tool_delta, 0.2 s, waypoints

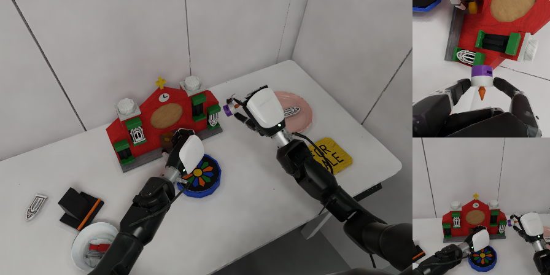R 76 623 571, -55 58 60, -46 -81 36, 34, tips -9 122 177, -7 178 178, -9 118 108, -35 125 113, -59 129 105. L -97 736 515, -51 50 70, 82 1 58, 61, tips 10 108 183, 10 192 180, 12 122 112, 39 125 116, 64 129 106. Camera 789, 0 80 60, 100 0 0

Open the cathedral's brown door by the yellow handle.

R500500500500500500480t500499500i500500500 L504510504511499493507t500500500i500500500
